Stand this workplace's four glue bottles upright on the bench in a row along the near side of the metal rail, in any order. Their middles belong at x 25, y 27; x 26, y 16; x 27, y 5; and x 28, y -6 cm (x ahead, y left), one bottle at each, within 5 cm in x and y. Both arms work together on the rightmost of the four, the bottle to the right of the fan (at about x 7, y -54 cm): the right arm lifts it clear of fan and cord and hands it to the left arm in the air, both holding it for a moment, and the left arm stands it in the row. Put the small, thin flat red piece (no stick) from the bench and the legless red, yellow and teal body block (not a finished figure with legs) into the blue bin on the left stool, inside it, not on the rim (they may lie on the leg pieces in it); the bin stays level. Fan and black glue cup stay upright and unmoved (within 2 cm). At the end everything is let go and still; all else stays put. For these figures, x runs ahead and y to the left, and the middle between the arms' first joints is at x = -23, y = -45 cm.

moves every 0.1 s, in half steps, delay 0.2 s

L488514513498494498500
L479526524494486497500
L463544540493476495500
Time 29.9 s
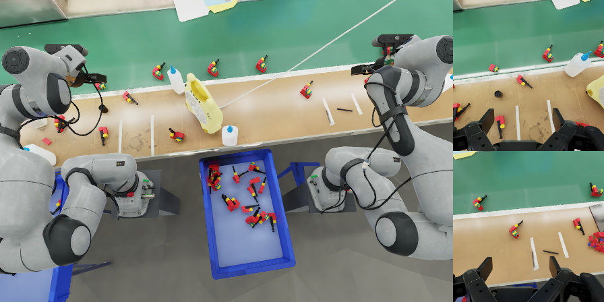C570 R636692404498587549600501503090e624651254 L372695398499589546600502499089e389650250

L451554553491470493500
L444562560489466493500
L442564564487466492500
L442560566487466492500
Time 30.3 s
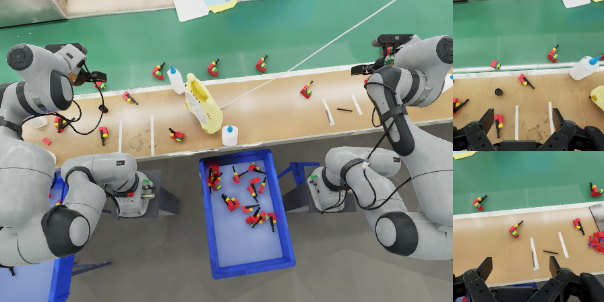C570 R636692404498587549600501503090e624651254 L367702403497591542599499511089e390643257

L442554567487466492500
L441550569489466493500
L443550570489464493500
L443552570489464493500
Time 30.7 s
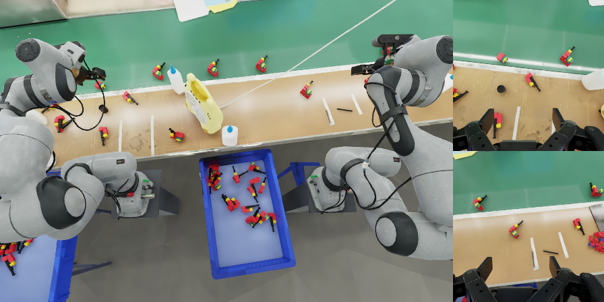C570 R636692404498587549600501503090e624651254 L359712411494593536596496527089e390633272

L445552570489464493500
L445554570489466493500
L447554570489466491500
L447554572489466491500
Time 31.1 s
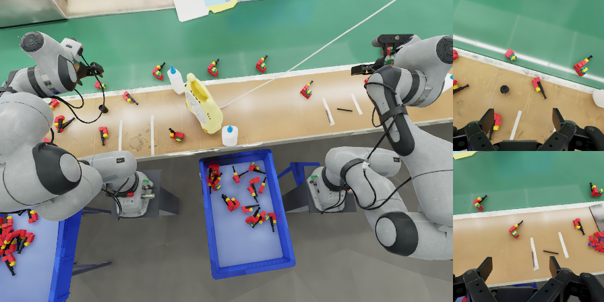C570 R636692404498587549600501503090e624651254 L352721419492595529590495543089e389626289

L447554572489466491500
L449554574491464491500
L451556575491464491500
L451556575491464489500
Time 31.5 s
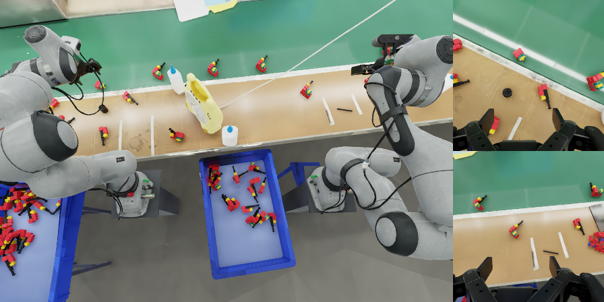C570 R636692404498587549600501503090e624651254 L344730426491597521582495557089e385623306

L451556575491466489500
L451556575491466489500
L451558573491466489500
L451558571489464489500
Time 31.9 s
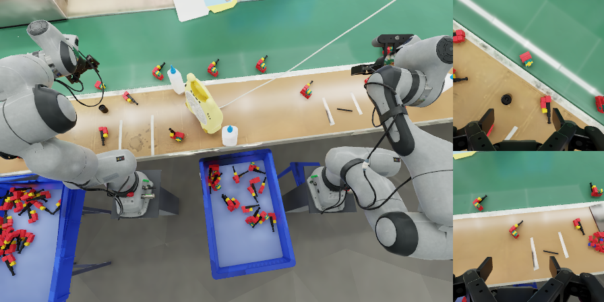C570 R636692404498587549600501503090e624651254 L337739435492598515571495570089e381624323

L451558569489464489500
L451556569489464489500
L449554568489464489500
L450558566489466489500
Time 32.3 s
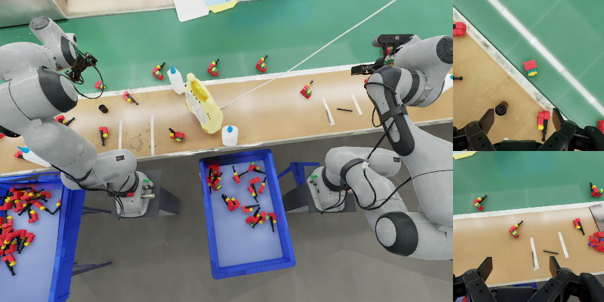C570 R636692404498587549600501503090e624651254 L330748443493599509558497581089e376629339

L452560565489466489500
L457568557491470489500
L462574552491474489500
L471574541493480491500
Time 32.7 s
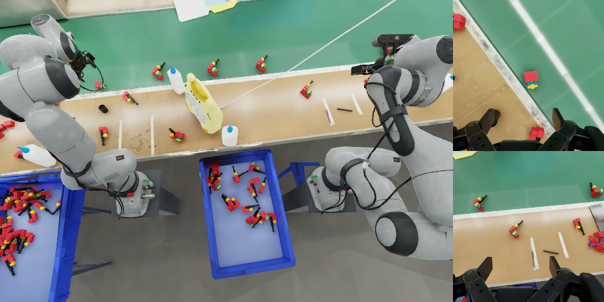C570 R636692404498587549600501503090e624651254 L323758451496600503545499589089e371636352

L480568532495484493500
L487556525497488496500
L492534519500490496500
L494524515502492496500
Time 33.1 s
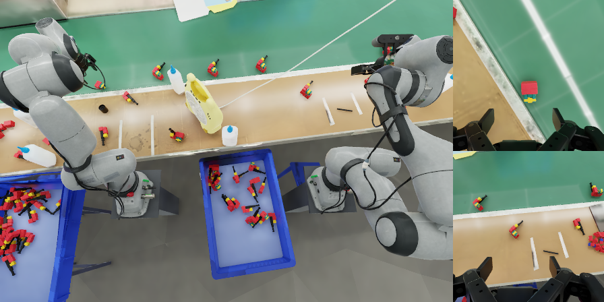C570 R636692404498587549600501503090e624651254 L320770455499600499539502592089e367643361

L494518513502494496500
L495518511502494498500
L495518511504494498500
L496518514504494498500
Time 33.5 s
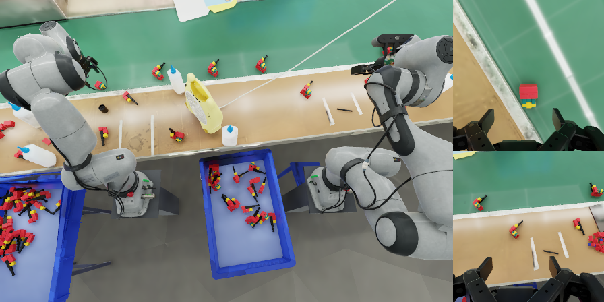C570 R636692404498587549600501503090e624651254 L319774455499600498538502593089e366646365

L497518512504496498500
L497518512504496498500
L497518512504496498500
L499512512504496497500
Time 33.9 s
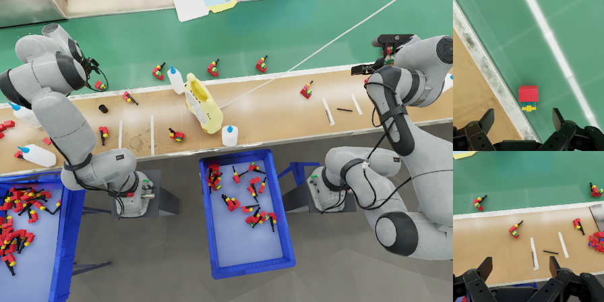C570 R636692404498587549600501503090e624651254 L319777455499600498537502593089e366647366

L499506510502496496500
L499500512502496496500
L499496512
L499496512
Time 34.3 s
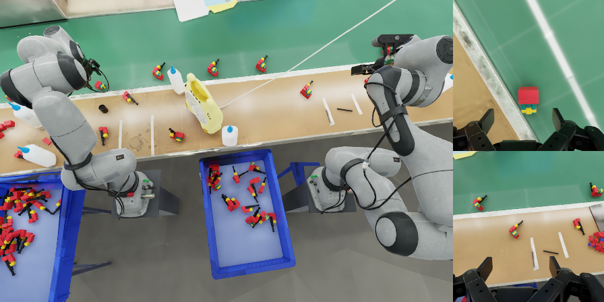C570 R636692404498587549600501503090e624651254 L319779455499600498537502593089e365648367

L499496510
L497498508
L498500504
hold
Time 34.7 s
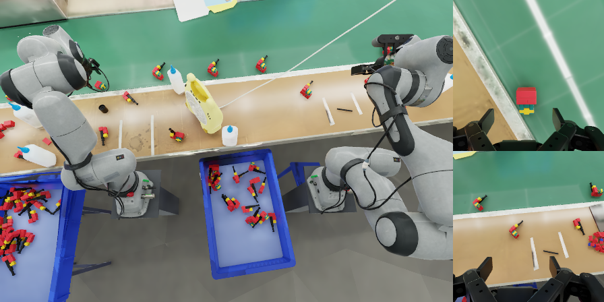C570 R636692404498587549600501503090e624651254 L319778457500600499536501593089e365649367

hold
hold
hold
hold
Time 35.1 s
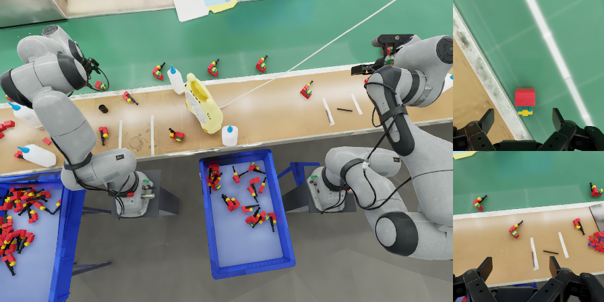C570 R636692404498587549600501503090e624651254 L319779457500600500535500594089e365649367

hold
L500518500500500500471
L498534502500500500471
L496538502500500502471
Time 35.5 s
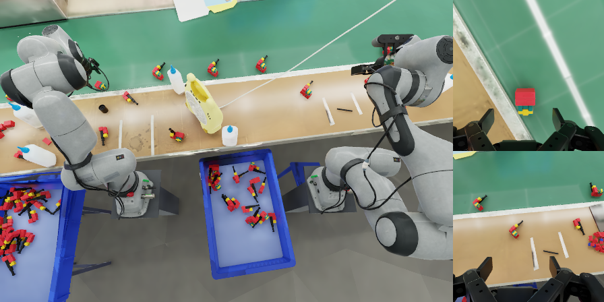C570 R636692404498587549600501503090e624651254 L319779457501600499536500593089e365649367

L495542505502500502486
L493538509
L493534511
L493528511
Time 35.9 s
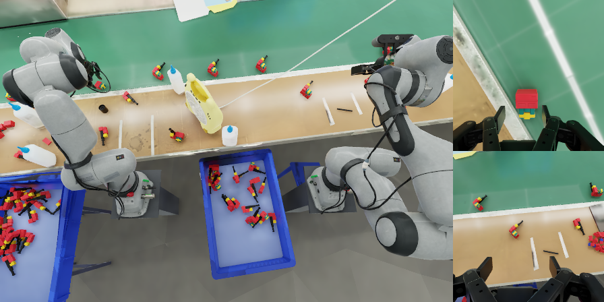C570 R636692404498587549600501503090e624651254 L319784456501600498536502593060e364651369

L493524511
L495522511
L495522511
L495520509
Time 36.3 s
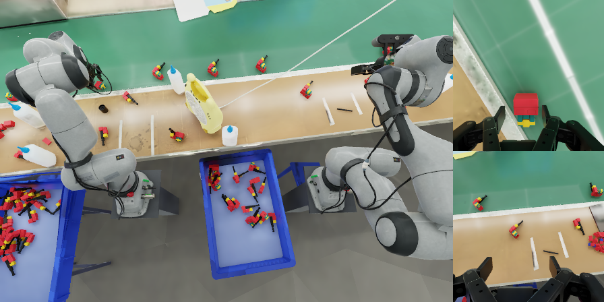C570 R636692404498587549600501503090e624651254 L319788456501600498536502593060e364654371

L495514509
L495510509
L497504510
L497502508
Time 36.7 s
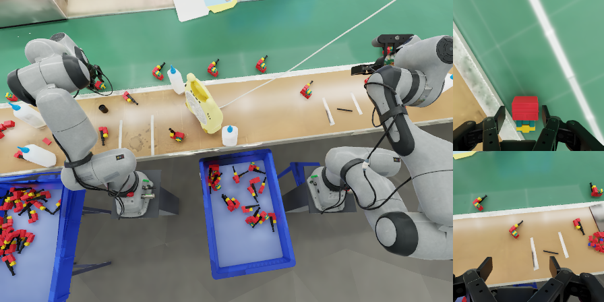C570 R636692404498587549600501503090e624651254 L318790457501600498536502593060e363655372

L497502508
L497502508
L499504506
L502504502
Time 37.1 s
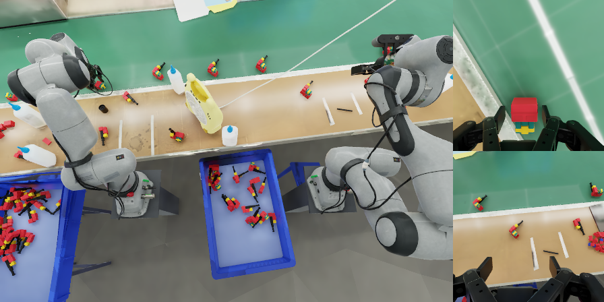C570 R636692404498587549600501503090e624651254 L318790457500600499536501593060e363655372

hold
hold
L504500498
L502498498
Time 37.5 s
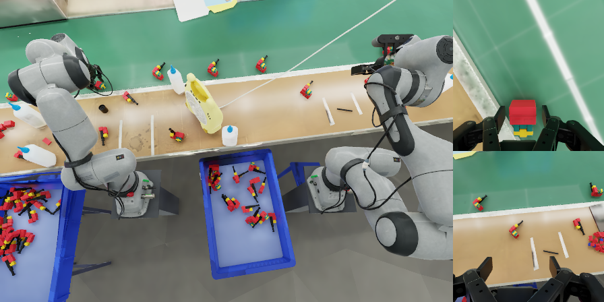C570 R636692404498587549600501503090e624651254 L318791458500600500536501593060e363656372

hold
L500498496
L500498496
L502498496
L502498498
L502498498
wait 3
L500496498
L500496498
L500496498
L500496498
L500496498500500500460
L500496498500500500460
L500496498500500500460
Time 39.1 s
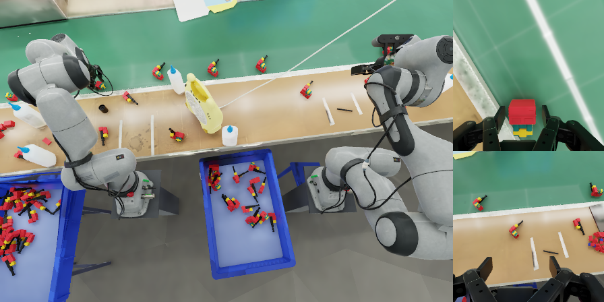C570 R636692404498587549600501503090e624651254 L318791458500600500536500593060e363655372

L500498498500500500460
L500466498500498500462
L500434498500498500462
L498396480500496500462
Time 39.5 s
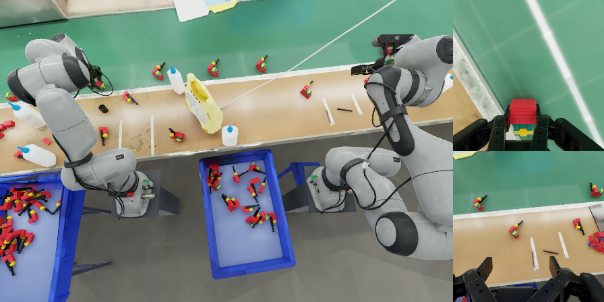C570 R636692404498587549600501503090e624651254 L318790458500600500535500593038e363654371

L497370457
L492384429496494500490
L491410408496494500490
L494448419494496501490
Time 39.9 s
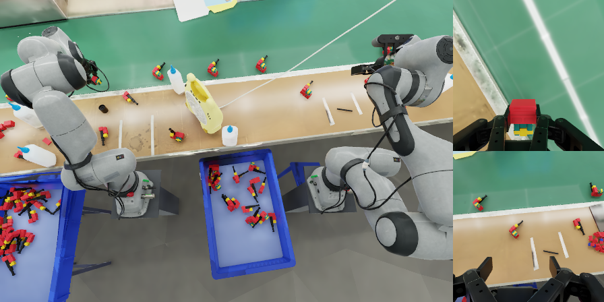C570 R636692404498587549600501503090e624651254 L317774456500600502534498594038e365647365

L494476415494498501490
L492488412
L487492406496498502490
L480488401
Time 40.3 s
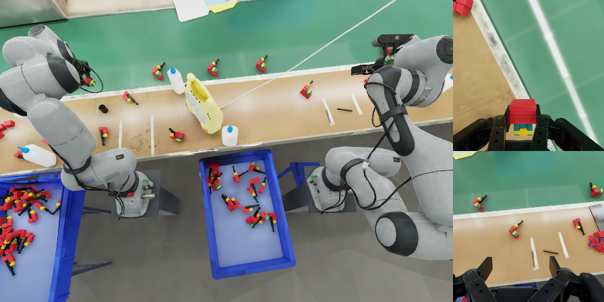C570 R636692404498587549600501503090e624651254 L317768444502600501532499595038e367639355

L478482399
L480480399
L482478401499498506490
L482478401499498506490
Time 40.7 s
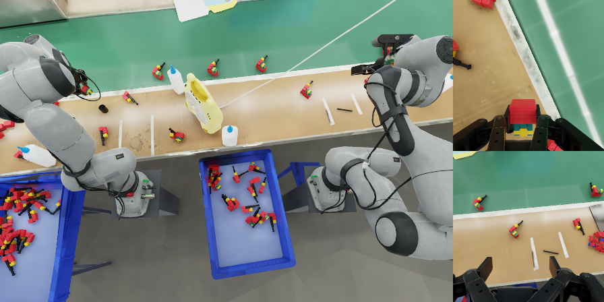C570 R636692404498587549600501503090e624651254 L315767430503600500531499595038e368634348

L480478401499500506490
L478478401497500506490
L476478400497500506490
L475478402499500508490
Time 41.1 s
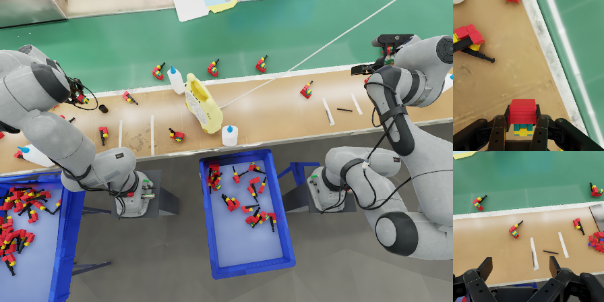C570 R636692404498587549600501503090e624651254 L314765415503600500529499596038e370629338

L475478402499500508490
L477476403499500508490
L477476403499500506490
L475476404499500506490
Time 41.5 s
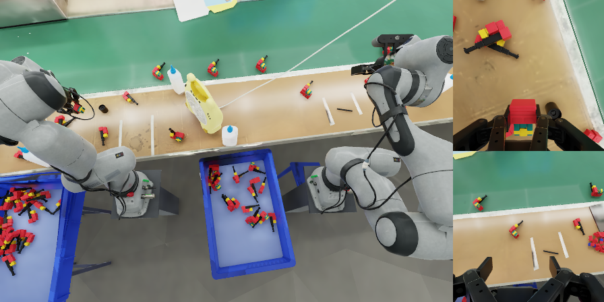C570 R636692404498587549600501503090e624651254 L312764401503600500527499596038e372626329

L473476404499500506490
L473478404499500506490
L473480404499500506490
L473482404499500508490
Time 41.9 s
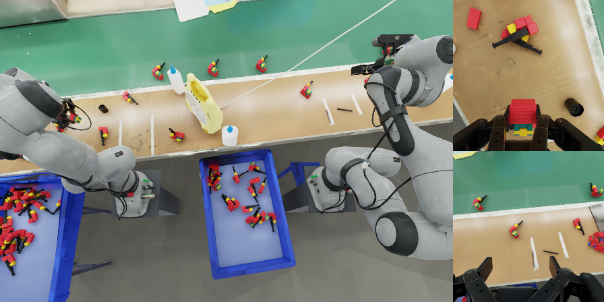C570 R636692404498587549600501503090e624651254 L311763387503600500526499597038e375624320

L471484404499500508490
L471484404499500508490
L471486406501500506490
L471488406501500506490
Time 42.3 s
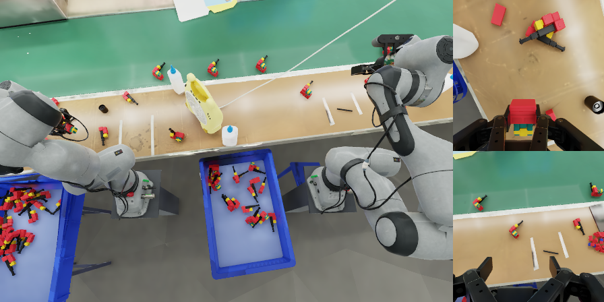C570 R636692404498587549600501503090e624651254 L309763372503600499525500597038e378623311

L471490404501498506490
L469490404499498508490
L469492404499498508490
L469494404499498508490
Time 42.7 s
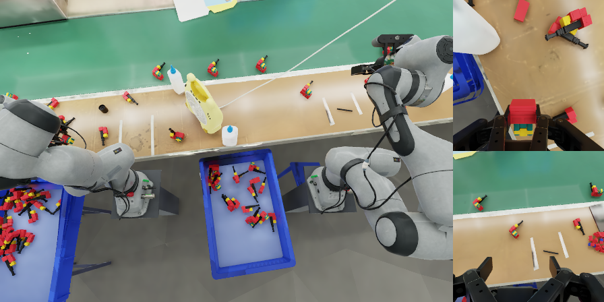C570 R636692404498587549600501503090e624651254 L307763358503600500524499597038e381623304

L469496404499498506490
L467498403499498506490
L465498403499500506490
L464498401499500508490
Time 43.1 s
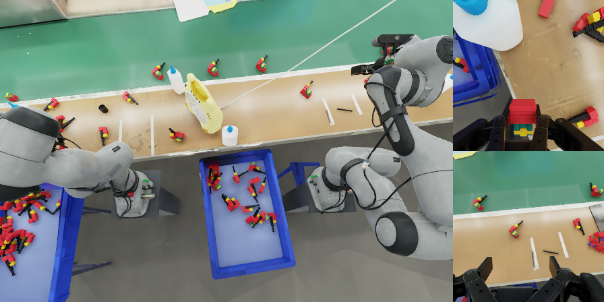C570 R636692404498587549600501503090e624651254 L306765345503600500522499597038e383623299

L462500401499498508490
L460500400497498508490
L458500400497498506490
L454500400497498506490
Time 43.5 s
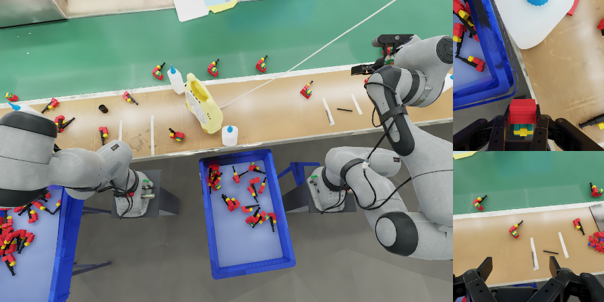C570 R636692404498587549600501503090e624651254 L304767331503600501522498598038e385624296

L450502397495498505490
L446504393493498505490
L441508390491498505490
L435510385489498505490
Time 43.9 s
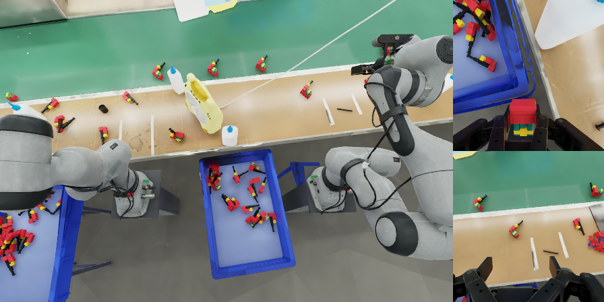C570 R636692404498587549600501503090e624651254 L301768320502600504520496598038e385624295

L428512381488498503490
L426514378488498503490
L422516382488496501490
L421516386488496501490
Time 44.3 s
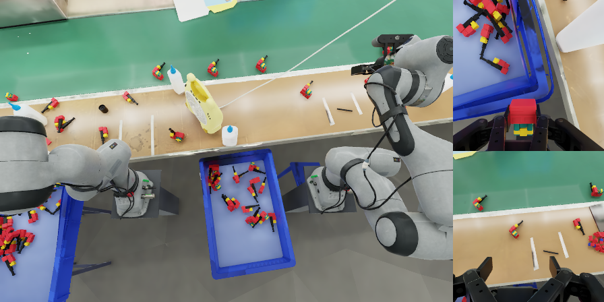C570 R636692404498587549600501503090e624651254 L296770307500600505520495598038e382624295

L419516387488496501490
L414514391486498500490
L412514391486498500490
L411514389484498500490
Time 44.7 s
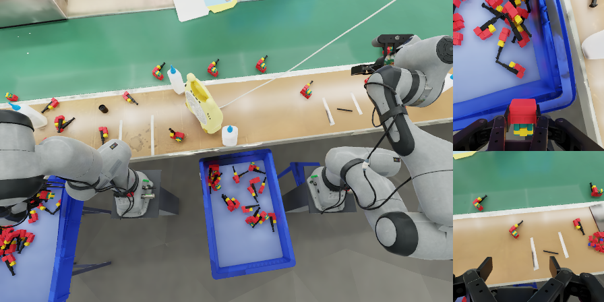C570 R636692404498587549600501503090e624651254 L290773294500600507518493598038e373625301

L414512391482498500490
L422510398482500498490
L430508411484500496490
L445504435488500497490
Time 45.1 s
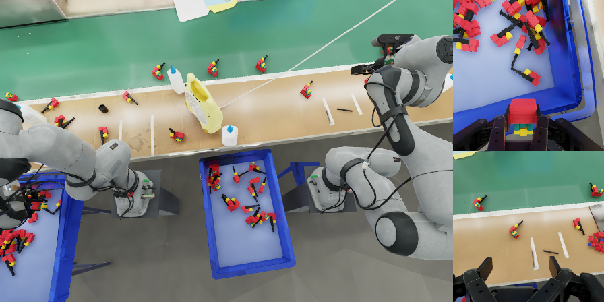C570 R636692404498587549600501503090e624651254 L282775282499600505516496599038e362627309

L452502448492500497490
L455500456494500497490
L457498459
L458498461
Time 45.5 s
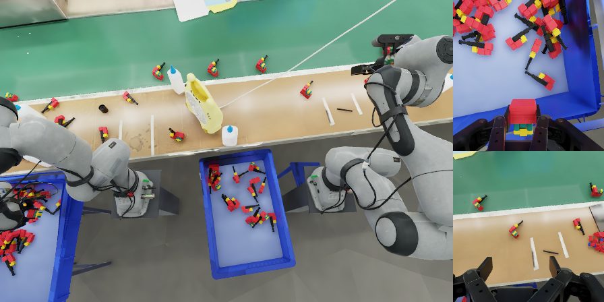C570 R636692404498587549600501503090e624651254 L279777276499600502516498599038e354629314

L458498463494500497490
L460500465494500497490
L460500467
L462500467
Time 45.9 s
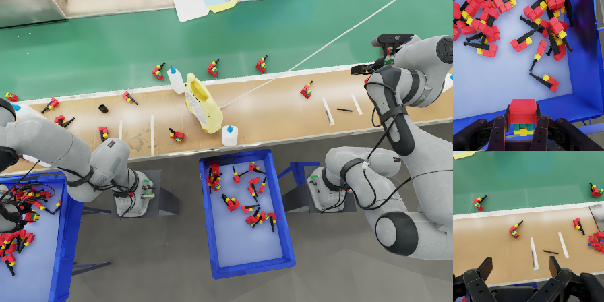C570 R636692404498587549600501503090e624651254 L277777273499600502515498599038e352630314

L463500471
L467498476
L470498480
L472498485
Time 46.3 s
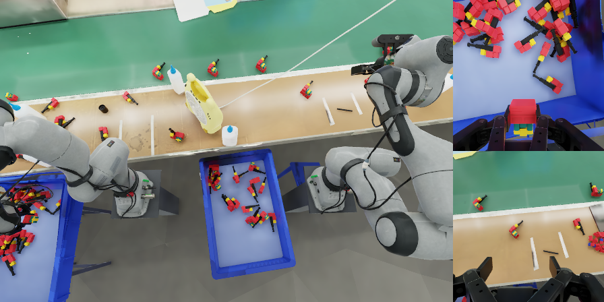C570 R636692404498587549600501503090e624651254 L275777270499600501515499599038e350631315

L472496485
L472496485
L474496485
L479498487
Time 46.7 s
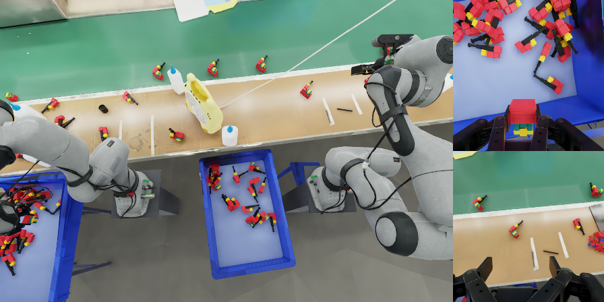C570 R636692404498587549600501503090e624651254 L274777270500600501515499599038e349632315

L489500493
L496500498
hold
L502498502
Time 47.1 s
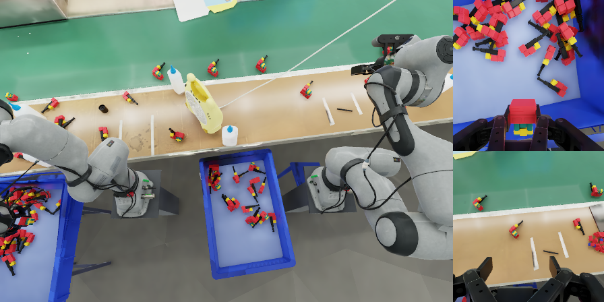C570 R636692404498587549600501503090e624651254 L271777268501600499516501599038e346633317

L502496504
L502496504
L502496504
L502496504
L502496504
L502496504
L502496504
L502496504
L502496504
L502496504
L504498502
L504498502
L506500503
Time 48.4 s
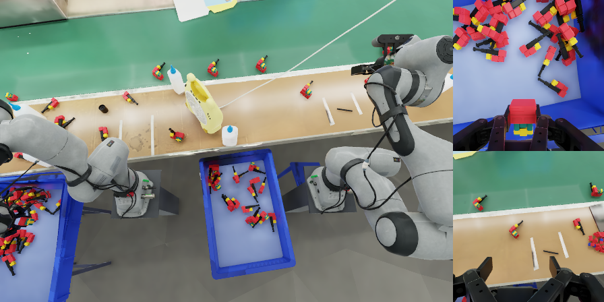C570 R636692404498587549600501503090e624651254 L271777268500600499515501599038e346633317

L504500500
hold
hold
hold
